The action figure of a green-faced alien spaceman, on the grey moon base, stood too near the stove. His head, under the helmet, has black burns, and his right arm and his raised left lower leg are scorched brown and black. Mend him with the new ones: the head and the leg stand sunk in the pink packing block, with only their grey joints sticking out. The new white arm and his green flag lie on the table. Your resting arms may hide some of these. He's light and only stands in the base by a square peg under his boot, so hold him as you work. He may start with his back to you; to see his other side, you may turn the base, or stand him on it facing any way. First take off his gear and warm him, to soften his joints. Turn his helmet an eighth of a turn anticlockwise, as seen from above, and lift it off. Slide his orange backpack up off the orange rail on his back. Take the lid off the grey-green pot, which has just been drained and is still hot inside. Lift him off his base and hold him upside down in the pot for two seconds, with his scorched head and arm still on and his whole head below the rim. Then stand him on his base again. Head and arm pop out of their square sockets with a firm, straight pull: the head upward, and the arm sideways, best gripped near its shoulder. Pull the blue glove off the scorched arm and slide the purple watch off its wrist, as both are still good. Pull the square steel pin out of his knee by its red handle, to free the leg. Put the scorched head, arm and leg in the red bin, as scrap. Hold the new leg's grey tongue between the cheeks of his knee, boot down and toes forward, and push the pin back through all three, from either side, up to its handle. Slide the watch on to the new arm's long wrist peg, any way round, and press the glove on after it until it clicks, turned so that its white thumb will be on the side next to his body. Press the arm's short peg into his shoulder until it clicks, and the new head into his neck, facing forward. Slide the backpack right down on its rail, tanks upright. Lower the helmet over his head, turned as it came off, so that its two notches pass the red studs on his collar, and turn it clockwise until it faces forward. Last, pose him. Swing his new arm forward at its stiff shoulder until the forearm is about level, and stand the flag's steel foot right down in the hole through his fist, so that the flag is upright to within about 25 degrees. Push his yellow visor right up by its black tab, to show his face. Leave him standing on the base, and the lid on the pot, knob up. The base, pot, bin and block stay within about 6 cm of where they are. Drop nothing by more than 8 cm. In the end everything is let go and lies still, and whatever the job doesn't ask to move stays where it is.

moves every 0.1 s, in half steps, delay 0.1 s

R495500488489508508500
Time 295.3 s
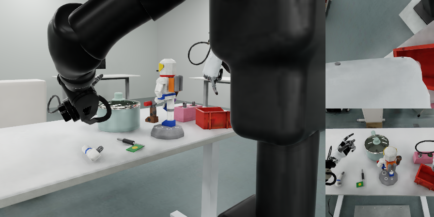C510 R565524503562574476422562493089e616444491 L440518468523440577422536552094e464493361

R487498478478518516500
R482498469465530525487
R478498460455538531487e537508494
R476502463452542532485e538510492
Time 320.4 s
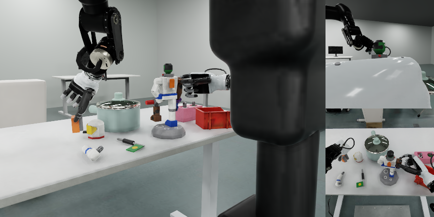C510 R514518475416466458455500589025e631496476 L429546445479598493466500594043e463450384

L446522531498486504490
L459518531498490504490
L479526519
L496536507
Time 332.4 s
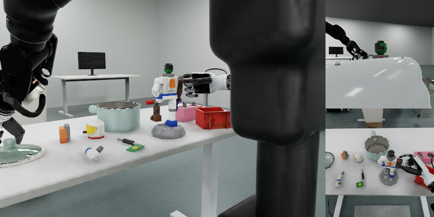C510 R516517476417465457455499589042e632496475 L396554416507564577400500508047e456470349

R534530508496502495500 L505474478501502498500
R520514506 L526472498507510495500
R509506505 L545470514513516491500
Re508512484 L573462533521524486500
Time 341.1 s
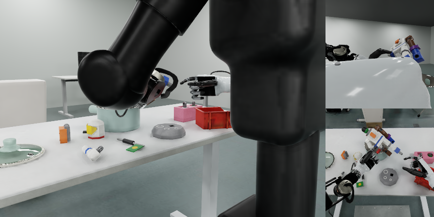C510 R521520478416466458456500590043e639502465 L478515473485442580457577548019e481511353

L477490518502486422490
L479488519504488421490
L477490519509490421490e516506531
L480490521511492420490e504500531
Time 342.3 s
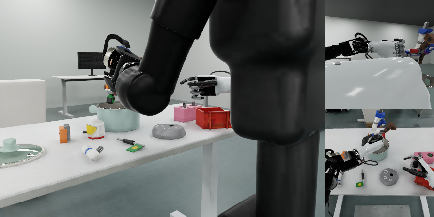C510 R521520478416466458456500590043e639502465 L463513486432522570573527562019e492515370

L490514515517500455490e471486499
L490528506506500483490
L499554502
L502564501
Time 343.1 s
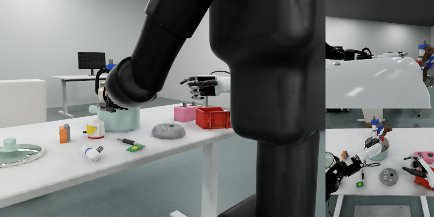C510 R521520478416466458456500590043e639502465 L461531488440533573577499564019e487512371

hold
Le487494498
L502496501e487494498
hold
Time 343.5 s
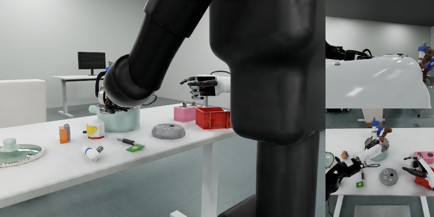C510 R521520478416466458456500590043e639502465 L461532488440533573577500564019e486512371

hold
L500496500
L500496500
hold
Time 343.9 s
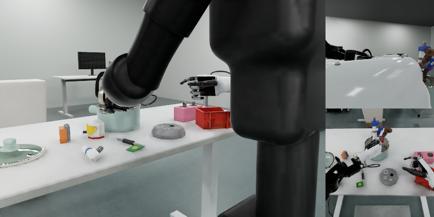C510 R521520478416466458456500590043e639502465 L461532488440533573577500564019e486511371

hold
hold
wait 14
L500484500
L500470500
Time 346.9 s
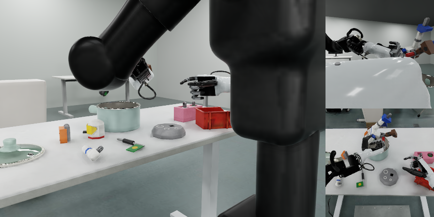C510 R521520478416466458456500590043e639502465 L467512481430492571549567556019e473503362

L528500481490506576490
L528500481492506577490
L528504481495508576490
L528504481498510575490
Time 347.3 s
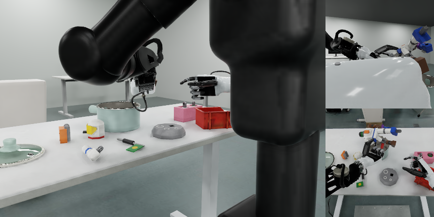C510 R521520478416466458456500590043e639502465 L473512477451458576501587549019e470500360

L528504481499512576490
L528504481502512575490
L525506481502514575490e495496488
L527508482502518575490e497496485
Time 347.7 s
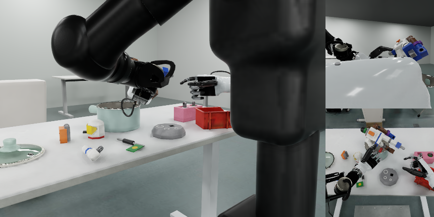C510 R521520478416466458456500590044e639502465 L479512474483440579465578552019e467497359

L526514480503520573490
L526516480504522572490
L526508484506526573490
L528506485508528572490e487480495
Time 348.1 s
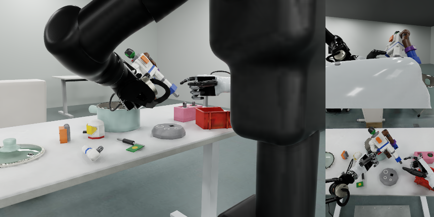C510 R521520478416466458456500590044e639502465 L486515470529442576439550562019e465494358

L528508485509532570490e489480495
L526512484507532566490
L528514490505534565490
L532514494507536562490
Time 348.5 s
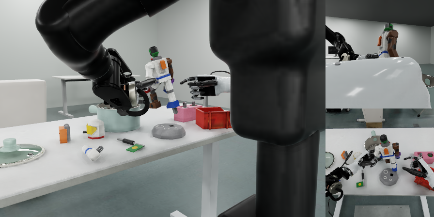C510 R521520478416466458456500590044e639502465 L494517466571464561440515579019e462489358

L519518498505524539490e498494513
L506520501503510515490e508514502
L502514501
L504502500
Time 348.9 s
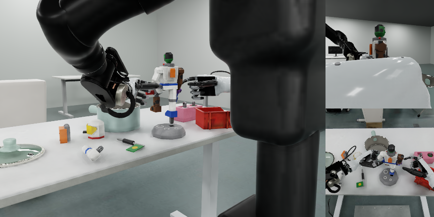C510 R521520478416466458456500590044e639502465 L497521466586482549451500587019e461486361

L502496501
L502496501
L502496501
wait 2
L502496501
hold
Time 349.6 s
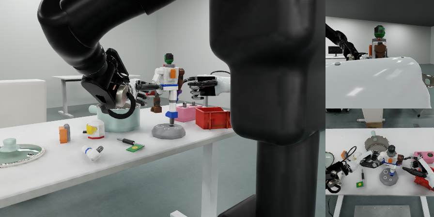C510 R521520478416466458456500590044e639502465 L497522466586482548451500587019e461487361

hold
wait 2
L498504499
L498508499497498501490
L498514499
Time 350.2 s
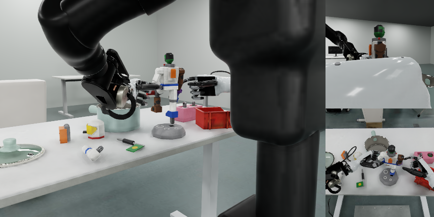C510 R521520478416466458456500590044e639502465 L497522466585482549451500587019e461487361

L501518498
L501520498e512522495
L503520499e513524493
L500512500
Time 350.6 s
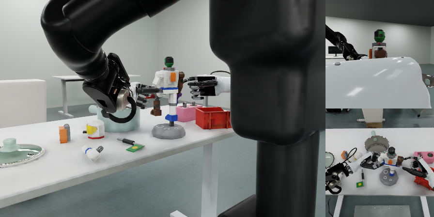C510 R521520478416466458456500590044e639502465 L497525466585483549450500587019e462489361

L500506500
hold
hold
L500508500
L500516500
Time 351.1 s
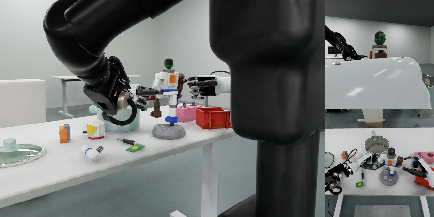C510 R521520478416466458456500590044e639502465 L497526466585482549450501587019e463491361

L500520500
L501522498
L501514498e512518495
L501508498e511518492
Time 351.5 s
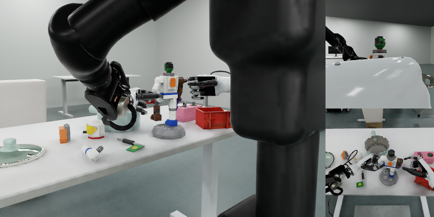C510 R521520478416466458456500590044e639502465 L497529466585483549450500587019e465493361

hold
hold
hold
hold
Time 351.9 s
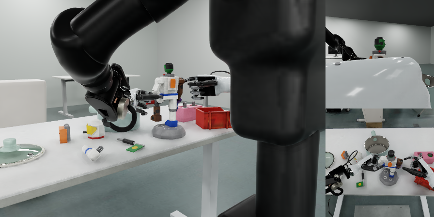C510 R521520478416466458456500590044e639502465 L497529466585482549450500587019e466495360

L500502500500502500526
L500502500500502500526
L500502500500500500518
L500502500500500500505
hold
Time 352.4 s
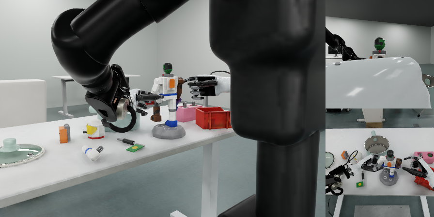C510 R521520478416466458456500590044e639502465 L497530466585482549451500587036e466495360

hold
hold
hold
L496502498
L481504488
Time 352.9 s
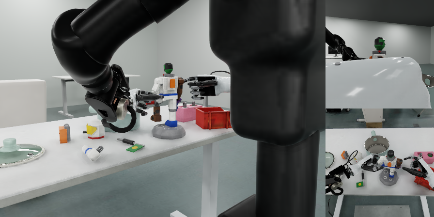C510 R521520478416466458456500590044e639502465 L497530466585482549451500587036e466495360

L465508480
L443508471494492504500
L433502464490488506500e489486447
L411492450487478509506e482468426
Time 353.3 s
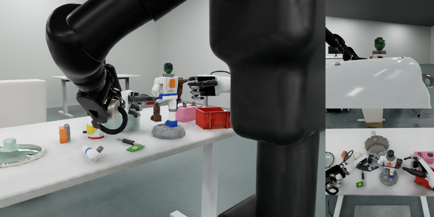C510 R521520478416466458456500590044e639502465 L490530462585484551449502586036e464492356

L395488442483470511506
L385488435479470514507
L385490435479470514506
L383498434479468514507
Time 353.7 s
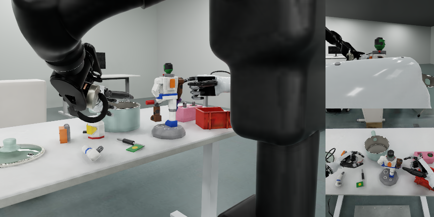C510 R521520478416466458456500590044e639502465 L469528451574498567433507574040e461483342

L385502435479468514505
L385510435478468513506
L387516435479468514506
L389524436479470514506
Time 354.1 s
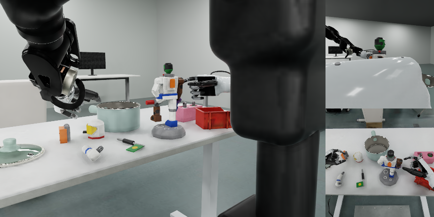C510 R521520478416466458456500590044e639502465 L443530436554517582416509553045e460473332

L389532436479470514505
L389538436479468514500
L393546436480470512500
L394550439480470512500
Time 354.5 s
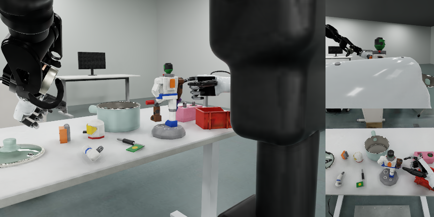C510 R521520478416466458456500590044e639502465 L424536426536532588407507535047e460471331

L397554443480470512500
L407554448481474511500
L414550454484476510500
L439534469489484508500
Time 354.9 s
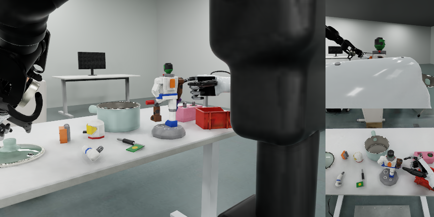C510 R521520478416466458456500590044e639502465 L403547414514546588401503515047e460474333

L462522483493490505500
L483508494496496503500
L494502499
hold
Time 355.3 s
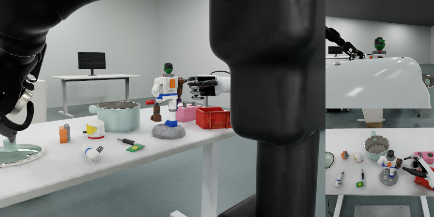C510 R521520478416466458456500590044e639502465 L396551410508550586400501508047e460477336

hold
hold
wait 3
L501504512
L500508522
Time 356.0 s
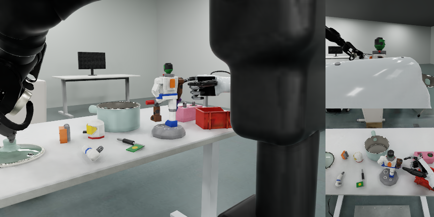C510 R521520478416466458456500590044e639502465 L396551410507550586400500508047e460478337

L501512530
L501514530
L502514526
L502512521
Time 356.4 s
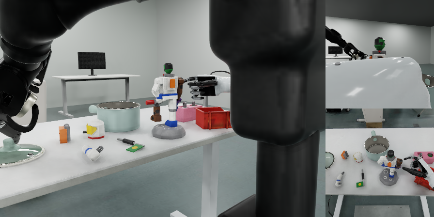C510 R521520478416466458456500590044e639502465 L396554416508550586400500509047e460481341

L501508512502500501460
L501502503502500501460
L499500497500498500471
L499502497500498500473
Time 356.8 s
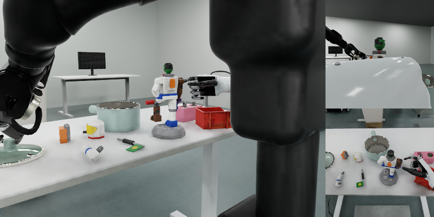C510 R521520478416466458456500590044e639502465 L397555418508550586400500509031e460482343

L499502497500498500473
L499500497500500500473
hold
hold
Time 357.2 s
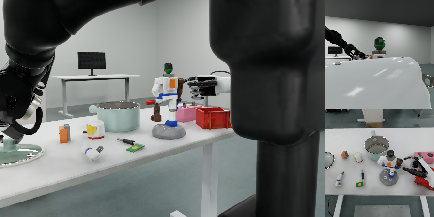C510 R521520478416466458456500590044e639502465 L397555418508550586400500509031e460482343

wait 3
L499498497
L499486497
L498474499
L497466501
L495462504
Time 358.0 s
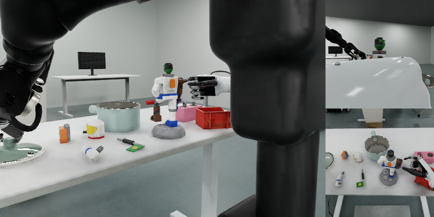C510 R521520478416466458456500590044e639502465 L397553417508550586400501509031e459480341

L495474504
L495484504
L497490505
L497492505
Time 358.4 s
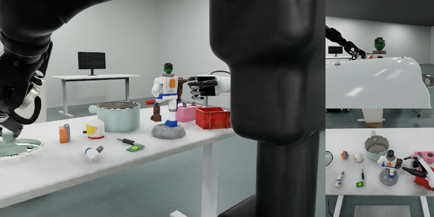C510 R521520478416466458456500590044e639502465 L397550417508550586400501509031e459478340

L495492504
L495492504
L497492505
L497492505
L497492505
L497492505
L497492505
L498494504
L497496501
hold
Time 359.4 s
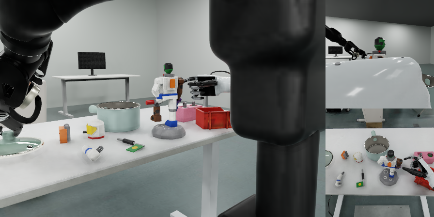C510 R521520478416466458456500590044e639502465 L397549418508550586400500509031e459478340

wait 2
L506488510501502498490
L513480518502504496490
L534458540504512493490
L550442552505518491490
L562432572505522494490
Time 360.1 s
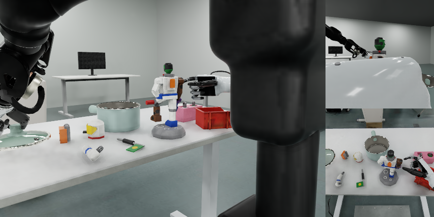C510 R521520478416466458456500590044e639502465 L402544423515548586401504514031e458475339

L567436579505524496490
L574446592504524497490
L573456594503522499490
L580468602503522499490
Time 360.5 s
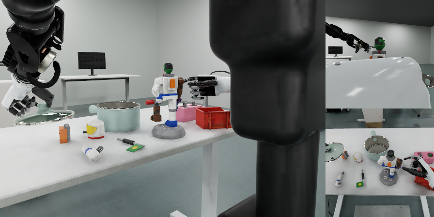C510 R521520478416466458456500590044e639502465 L414532439529546584405506529031e457470342

L582476603500520500490
L581484604499520502490
L582486607501520503490
L580492606501518503490
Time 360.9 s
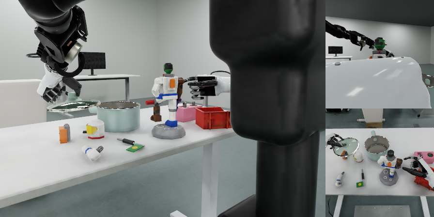C510 R521520478416466458456500590044e639502465 L430527459540546580409506542031e456472354

L580496606500516504490
L580500606497516505490
L582500607497518505490
L576500597499516506490
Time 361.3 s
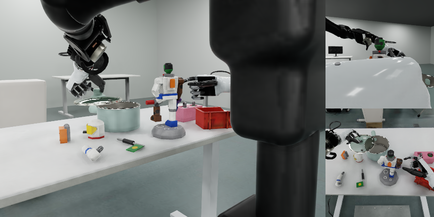C510 R521520478416466458456500590044e639502465 L445526480547548574414503552031e459475370

L570502587500514504490
L551504562498510504490
L538502544500506504490
L518502523
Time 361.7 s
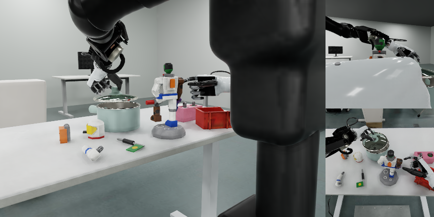C510 R521520478416466458456500590044e639502465 L456526495551550570419501558031e465476385

L509502509
hold
hold
L504502502
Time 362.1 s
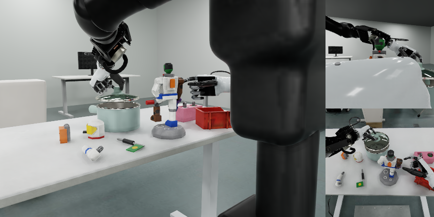C510 R521520478416466458456500590044e639502465 L457526497551550570419500559031e466476387

hold
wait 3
L501510498498502499490
L501520498
L502526496
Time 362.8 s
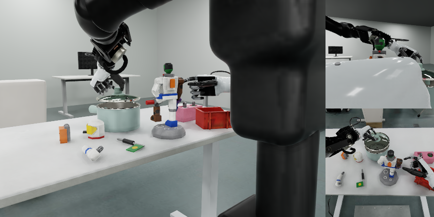C510 R521520478416466458456500590044e639502465 L458527497551550569420500560031e466477387

L502528496
L499524497
L499520497
L502514496
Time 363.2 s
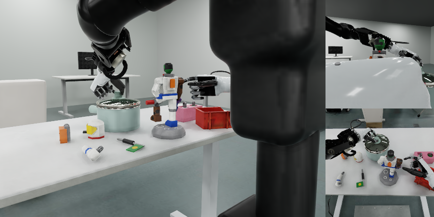C510 R521520478416466458456500590044e639502465 L458531497552550569420500560031e467478388

L501508498
L501504498
L501504498
L501504498
L501504498
L499504497
L499504497
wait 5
R496488500508492493500 L501502498500502500527
R491474500519482485500 L501502498500502500527
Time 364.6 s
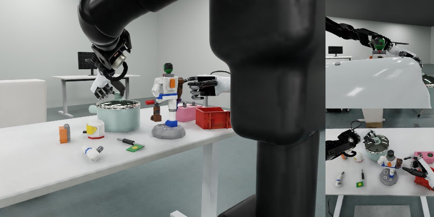C510 R520520478416468456454500589044e639499467 L458532497552550569420500560031e468479388

R484454501532472476500 L498502499498500499520
R479444502540466471500 L496502498498500499505
R476438503545462469500 L488490487
R475438505548462468500 L482482477
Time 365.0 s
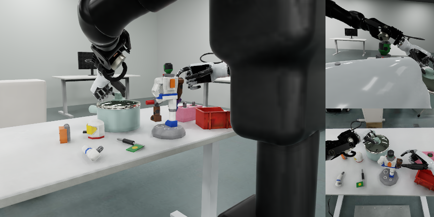C510 R517513477423493436436494577044e636490477 L458532496553550569420501560047e467479387

R473444504549460469505 L481476468
R469448504549460469505 L490476468503502499500
R467458508550460467500 L514474460508508493500
R463460501550456467500 L534474450511512488500
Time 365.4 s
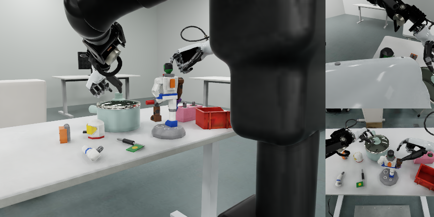C510 R513506476449534421415492552045e626477488 L457527491554548569422500562047e463476380

R464468500541462472500 L559468433514518480500
R466470496535468480500 L571462422519522476500
R479480496519482489500 L579468417521524472500
R487484495508492497500 L582474418522526471500
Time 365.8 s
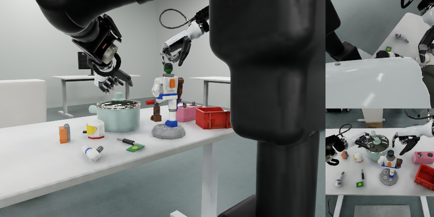C510 R508502477477562425404499529045e610468493 L470520478570531565432503573047e458477365

R496496498 L582488427522528471500
L578496435523528473500
L557502455514520480500
Re504486502 L537504472509512487500
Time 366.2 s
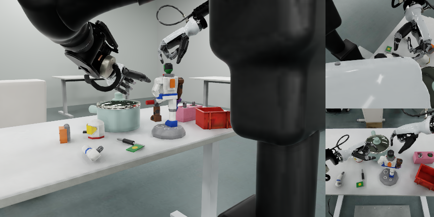C510 R507501476479564426404499527046e607466493 L487516464585506552448501585047e458480353

Re504486502 L515502488505506494500
R499492506 L505506496
R500496504
hold
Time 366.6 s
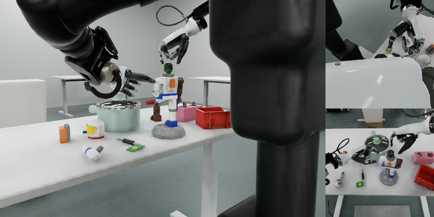C510 R507502476480564426403500526046e607464494 L490516462587501549451500587047e459482352

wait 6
L511502505
L520504513499500497500
L530502515
L534498517
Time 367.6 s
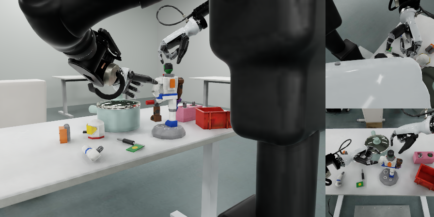C510 R507501476480564426404500526046e608464494 L492518463587500549451501587047e459483353

L525496513
L516494508
L506496505502500501460
L504496502502500501460
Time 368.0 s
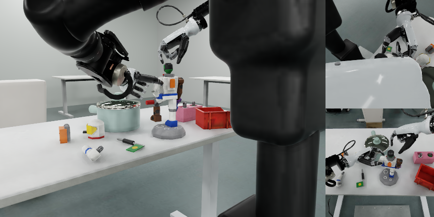C510 R507501476480564426404500526046e608464494 L496518465587500549451502587039e460484355

L502496501502500501472
L499496502502500501478
L499496502500500500478
L499496502501500498478
